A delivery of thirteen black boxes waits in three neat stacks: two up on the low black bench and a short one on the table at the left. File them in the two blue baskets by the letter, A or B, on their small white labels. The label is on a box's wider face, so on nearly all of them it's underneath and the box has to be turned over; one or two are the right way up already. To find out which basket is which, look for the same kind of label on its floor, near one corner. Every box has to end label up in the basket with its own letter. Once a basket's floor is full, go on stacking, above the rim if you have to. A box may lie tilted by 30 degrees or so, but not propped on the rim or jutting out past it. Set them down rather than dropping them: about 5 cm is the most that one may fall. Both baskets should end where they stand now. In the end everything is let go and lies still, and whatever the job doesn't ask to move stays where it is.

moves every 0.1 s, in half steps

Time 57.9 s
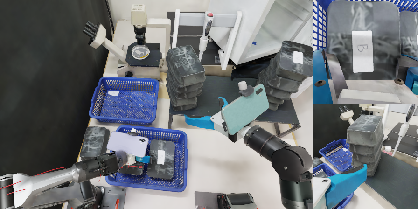C558 R536639333454542578586500551126 L473717314521589542598482488124

L500500497500500500505
hold
hold
hold
hold
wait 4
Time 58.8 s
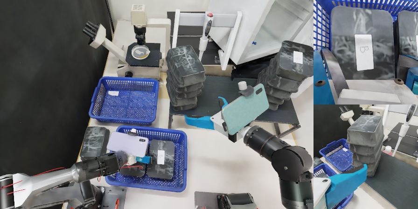C558 R536639333454542578586500551126 L473717314521589541598482489126

hold
R484508496497494500500 L499490501
R470514490493490501500 L500480503
R436528479484478504500 L511434517507508499500
R412538475477472506500 L523394528513514496500
R392552473470468505500 L530362544523524494500
R382556469469468503500 L529350553530530495500
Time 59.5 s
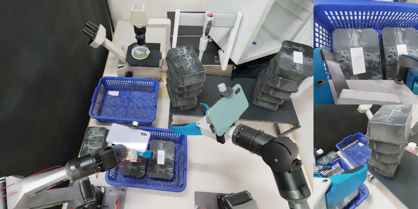C558 R520646327439550562574510566126 L476701319525585547596482480126

R378552467470470502500 L516346561537532497500
R377546469473472502500 L503344562540532500500
R378542470477476500500 L479346561541528504500
R381540470480480500500 L461348563543524508500
R406530478486486500500 L428384553533514512500
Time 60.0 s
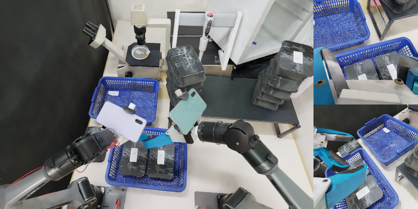C558 R497658319430560538561523576126 L475673330534573560591490460126

R429516487490492502500 L404418543523504514500
R460502498 L397482522503492511500
R479496504 L402528505489484509500
R490492507 L407560495482478504500
R492492509 L408576488479474502500
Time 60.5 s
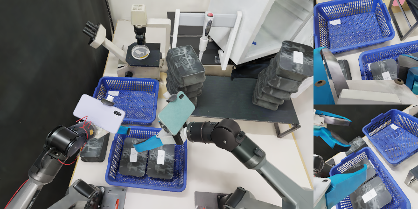C558 R489661317428562531557528577126 L452672335522575562595497470126

R493492507 L395566490485474507500
R493492507 L385550494490476513500
R496494507 L377532497496480521500
R497498506 L373522496499482524500
L400514494500486520500
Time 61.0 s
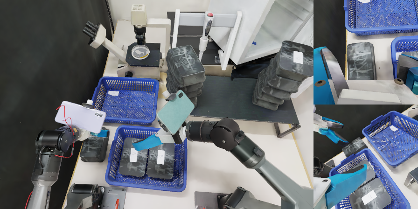C558 R488660318428561532558527577126 L426682332501582558599506489126

L428510494500492514500
L463502500501498507500
L484498504
L496494507
L500494508
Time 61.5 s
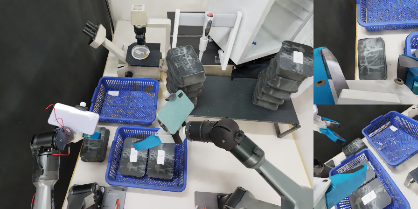C558 R488660318428561533558527577126 L420683331497583556599510492126

L500494508
L500494508
L499494507
L500496506
L500498503
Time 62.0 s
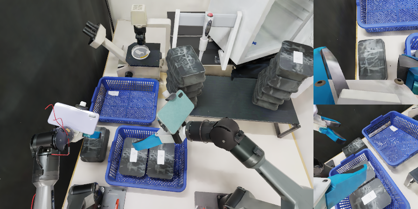C558 R488660318428561533558527577126 L420683332497582557599510491126

hold
hold
hold
L503544500496498496500
L506586500491496492500
L506622500489496489500
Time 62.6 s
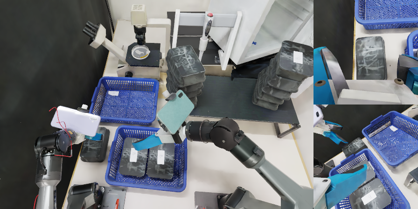C558 R488660318428561533558527577126 L420691331498583556599508492126

L506632500489496489500
L503628503490496490500
L504620504491496492500
L501598504494498494500
L500582506496498496500
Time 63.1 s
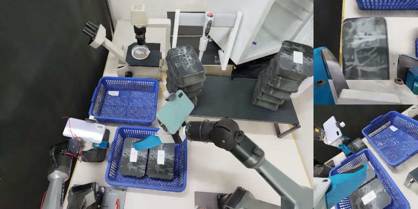C558 R488660318428561533558527577126 L422714331502586551600501494126

L499558504
L499542504
L499524501
L499514499
L500508497
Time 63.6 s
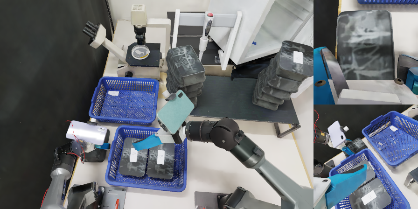C558 R488660318428561533558527577126 L421721332503586551600501494126

L501508496
L501508496
L501508496
L500506497
L500504497
hold
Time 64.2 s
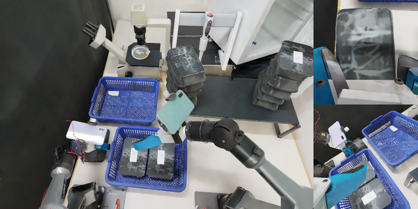C558 R488660318428561533558527577126 L421722331503587550600500494126

hold
hold
L500500500500500500460
L500500500500500500460
L500500500500500500467
L500500500500500500486
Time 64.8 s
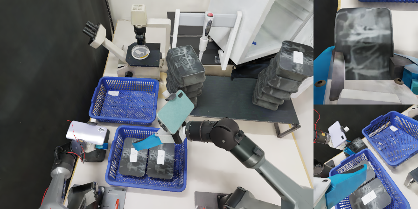C558 R488660318428561533558527577126 L421722331503587550600500494094

L500500500500500500486
L500500500500500500486
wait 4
R500496503497504503500 L500488500
R501492507493508507500 L501474501
R503486514485516516500 L496430487497494500490
R506480520476524524500 L488390472493484501490
R506474525466532534500 L493360473500466494490
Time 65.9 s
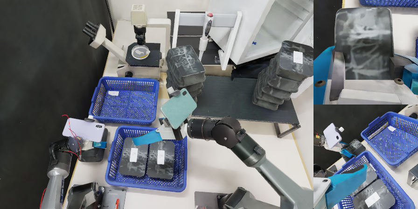C558 R488658320427559534561534571126 L421715329503588547600499497094

R507470527459538541500 L503352475507452487490
R510466530457540544500 L540356502515452470490
R512462531457540547500 L572362529522458457490
R513460532455538549500 L601368549525470446490
R513460532455538549500 L617372555526476439490
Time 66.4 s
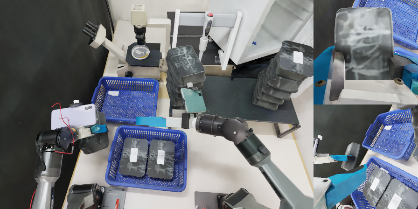C558 R490652328421546541560571536126 L431684333506582557593475525094

R513460532454536550500 L628374552522482435490
R514460534455534551500 L633376547518486431490
R514460534455532551500 L635376537511486426490
R516460532454532553500 L637374531506486422490
R517460531452530554500 L635372526499486418490
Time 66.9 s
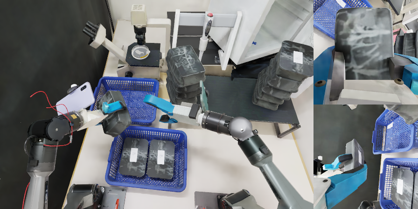C558 R492645336419533548537593499126 L457661342535566567568433531094

R520462531454528556500 L633370521496486415490
R522462532454526556500 L629368520492490414490
R523460534455524557500 L623364520489492414490
R519460530460520553500 L599380519491494429490
R513464524465518547500 L578398515494496443490
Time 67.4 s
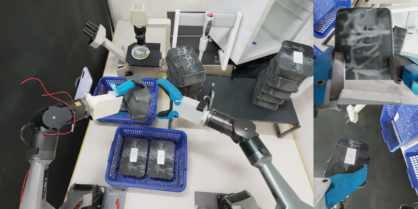C558 R496638343419519555500595468126 L480641347560547565525412541094

R502472513475512534500 L547432509497496466490
R493482504483508523500 L524452504500498480490
R490490496490502513500 L513464501503498489490
R493496493493500507500 L508470500503498491490
R497498492496498504500 L508474500503498491490
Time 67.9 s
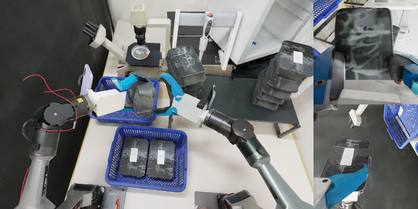C558 R495635346420515558488591460126 L483638348563543565517411543094

R497498492 L508472500503498491490
R497500492 L506476500504498493490
R497498492 L504482499
R499500493 L501490499
R500500494 L501494496
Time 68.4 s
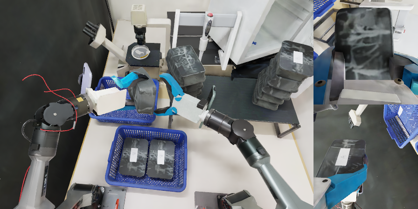C558 R495635346420515558487591460126 L484635349564540566513410542094

R499500493 L501496496
R499498493
R497496494
R499498496
R499498496
hold
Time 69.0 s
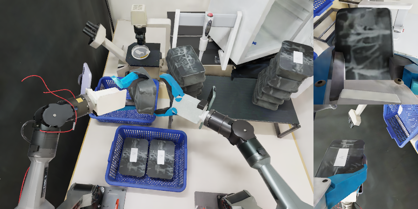C558 R495635345420515558487590459126 L484634348564539566513410541094

hold
hold
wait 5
R496504504500500503500
R494506509
R485506507
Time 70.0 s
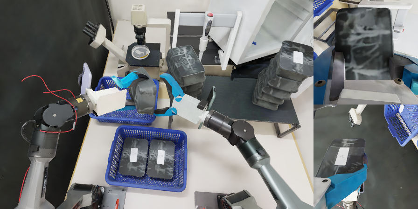C558 R495634345419513558485590459126 L484634348564539566513410541094

R475506509500500503500
R470506507
R475506512
R487508513
R496508516
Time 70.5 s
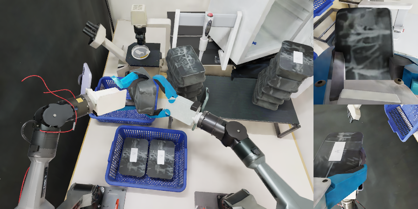C558 R489634343418511556484590459126 L484634348564539566513410541094

R502506516
R502504516
R502506516
R503506517
R502504513
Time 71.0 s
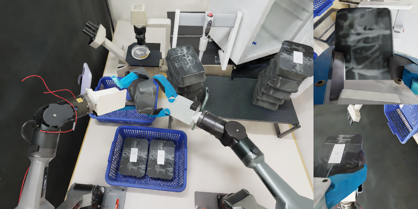C558 R489635344419512557484590459126 L484634348564539566513410541094

R501500507
R500496503
R500496500
hold
hold
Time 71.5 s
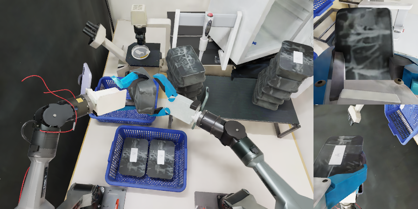C558 R490635345419512558484590459126 L484634348564539566513410541094

R500498500500500500475
R500500500500500500475
R500498500500500500483
R500498500500500500484
R500498500500500500484
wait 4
L500502500499502501535
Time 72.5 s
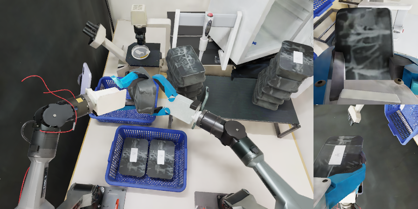C558 R490635345419512558485590459118 L484634348564539566513410541098

L500502500499502501535
L500502500499502501524
L500500500500500500505
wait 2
L499502504
L483496503
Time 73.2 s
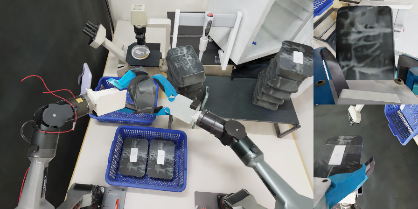C558 R490635345419512558485590460118 L484634348564540566513410541127

L469494503501496501500
R504500499508498494490 L432504503513494524500
R508500497517496486490 L401514504526490545500
R506498489539490468490 L388538497533496572500
R503494483559486451490 L388562491532500590500
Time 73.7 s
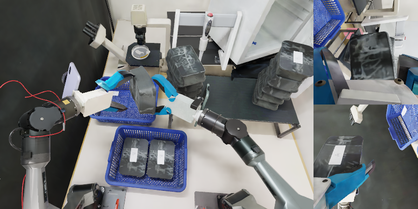C558 R490635345420513558491594466118 L471635349553543573527410533127

R497494480574482441490 L395572495526508602500
R497496480580480436490 L395572501524512604500
R501500484581480434490 L412562518521518604500
R504502490583480433490 L428550530518524602500
R507506496583480433490 L465540544515532596500
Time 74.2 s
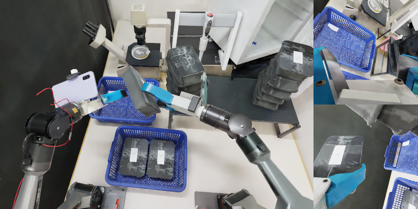C558 R490633342418518554538589527118 L453650349525560576587451510127

R510508498581478434490 L496534552514536589500
R511510503581478434490 L526516545519544586500
R510510504581476434490 L540500531525550583500
R510510507581476434490 L527474507536554583500
R507510507579474434490 L510458487542558583500
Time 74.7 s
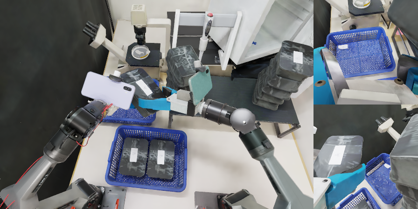C558 R492633343419524553558535573118 L461653354517561577596507473127

R506508508579472434490 L488448472549558582500
R504508507579470434490 L473438465555558581500
R504508510580468433490 L478438468559556577500
R506508511580468433490 L493438473562554574500
R506506514580466433490 L538444478560550562500
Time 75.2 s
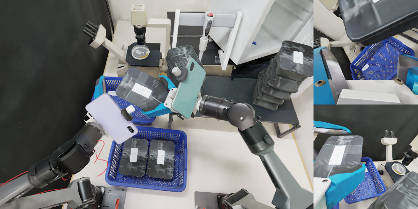C558 R493634344420533550540467586118 L462643346528541587561563451127

R509506517577466433490 L576446479557546550500
R509504520577464433490 L610448473551542533500
R509504520577464430490 L628454466545538522500
R510502515576464431490 L609468478533528512500
R511500514573464434490 L586482489524520507500
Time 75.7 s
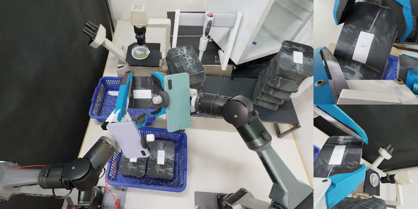C558 R494634347425544549493420560118 L483635340547524585535584458127

R510494504557472447490 L549488498516512504500
R507490496543478461490 L524490501511506503500
R504492496524488479490 L507492504510500504500
R503492500514494489490 L501492504510500504500
R503490503510498496490 L500494506509500506500
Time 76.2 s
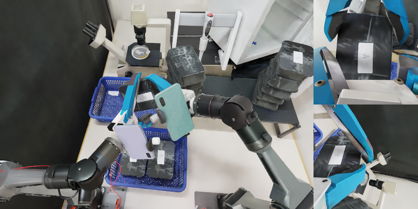C558 R494634345428549549470414541118 L488635340550521584534585459127

R503492506508498497490 L499494504509500506500
R503494506507498499490 L500492503507500504500
R503492506507498499490 L501494501
R500494503506500500490
R500494503
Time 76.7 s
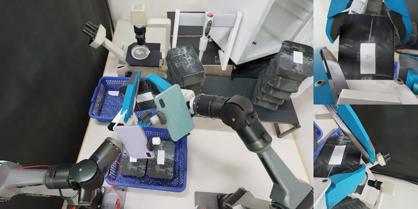C558 R494634346428549549468414539118 L488634340549519585533587462127

R501494504
R503496503
hold
hold
hold
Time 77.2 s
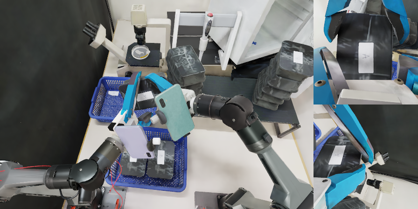C558 R494633346428548550469413538118 L488634340549519585532587462127

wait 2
R500498494500498500490
R498496487500496500490
R497492477
R495492470497494500490
R497494469496494499490
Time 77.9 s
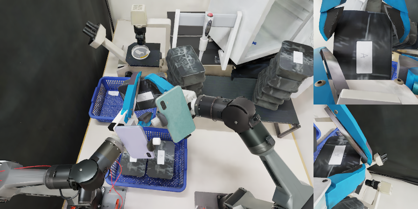C558 R494631344427547550469412536118 L488634340549519585532587462127

R498496473
R497494475
R498490476
R500490477
R500490477
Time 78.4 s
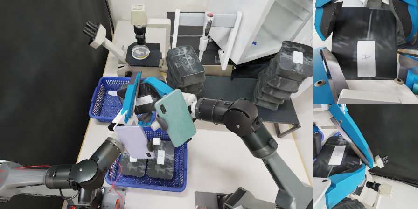C558 R494631340427548548468413537118 L488634340549519585532587462127

R500494483
R500496489
R501496493
R503498494
R503498494
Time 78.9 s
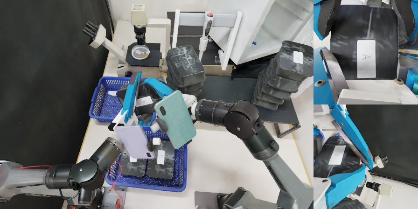C558 R494630339427548548468413537118 L488634340549519585532587462127

R503498494
R500496494
R500496497
hold
hold
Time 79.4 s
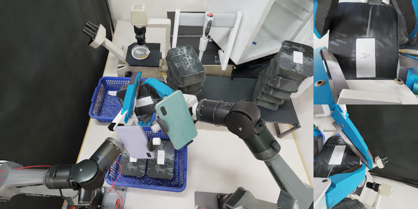C558 R494629338427548548467413537118 L488634340549519585532587462127

hold
hold
L500500500500500500475
L500500500500500500475
L500502500499500499486
L500502500499500499486
L500502500499500499486
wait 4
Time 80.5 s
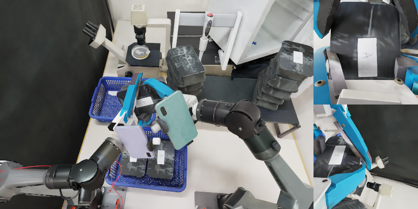C558 R494630338427549548467413537118 L488634340549519585532587463117

R499500501501500501514
R499500501501500501510
R499500501501500501507
R499504499
R500506497
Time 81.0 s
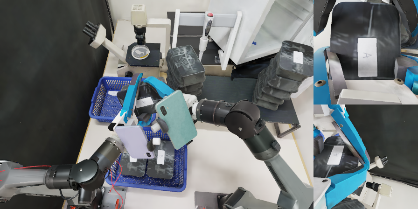C558 R494629338426548548468413537126 L488634340549519585532587462117

R501504499
R503498486
R505492472
R544482476497514500500 L496510504493494501490
R585478488496526499500 L492522511486486500490
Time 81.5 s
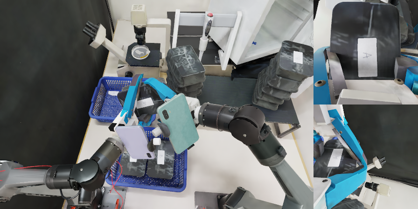C558 R496626335426545550471412537126 L488636340549521585532586460117

R622482516493542501500 L482556538469468500490
R639484535492552506500 L470584565455452498490
R632486551482562519500 L464608582448442493490
R618490554475564529500 L467620588446440492490
R585494550465562541500 L471624589448442491490
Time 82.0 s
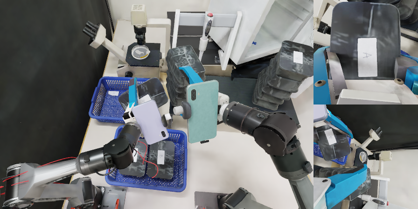C558 R518620342443542570500414551126 L483657354518550585548571449117

R560492547461558551500 L475622591450444488490
R537492548458556557500 L468620592455446483490
R523500554455552560500 L461616594459446479490
R519508558455552560500 L456612591460446469490
R518510559455552560500 L453610588461446462490
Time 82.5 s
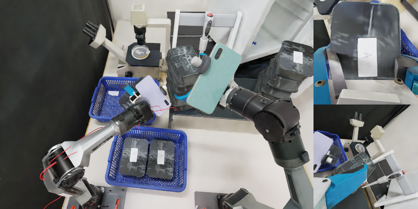C558 R524616352453539579553441561126 L474684374493575566575547454117

R519512563457552561500 L464610580463442449490
R523514568458554563500 L475610571463440441490
R529522568460554558500 L496608558470444439490
R530524569461552557500 L515604548477446441490
R529526556468544544500 L522572532487464459490
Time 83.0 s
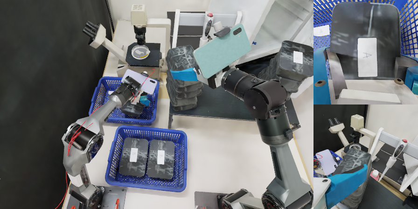C558 R526617365463541583588487545126 L469710386500590544598508484117

R527528541473534533500 L524540518494480475490
R523526522482522516500 L520508511501492487490
R517520511489512506500 L514492508503496491490
R514518506492508500500 L510488507503496494490
R514516503493506499500 L507490504
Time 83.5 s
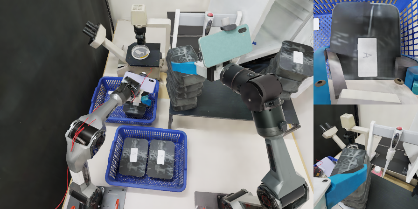C558 R528618369467543584593500537126 L471714387503591542599502488117

R514516503493506499500 L507488504
R513518504493504496500 L507488504
R511516503494504497500 L506490503
R507510501 L504494501
R504504501 L503496500
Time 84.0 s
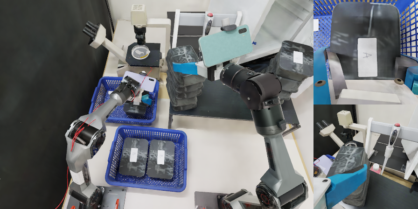C558 R529620369469546583594500535126 L471713388504590543599500490117

L500496500
hold
hold
hold
R497506517499502499483 L501510499
R496516535497504500483 L503520500
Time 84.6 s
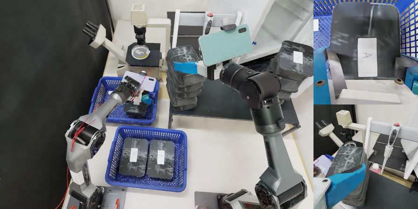C558 R529620371470546583594500534114 L472713388504590543600500490117

R493526550496504499491 L504532499
R492534557496504499500 L506542500
R492530554 L504542499
R492524551500504500500 L503538500
R492516540 L503526500
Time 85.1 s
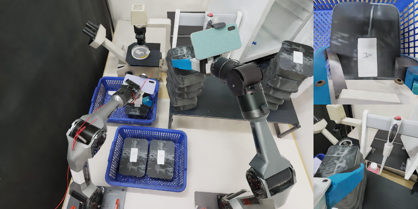C558 R528628380473550582595500532109 L472718387505590543600499491117

R490512530 L503518500
R493502518 L501514499
R494496511 L499512499
R497496506 L499512499
R497498506 L499512499
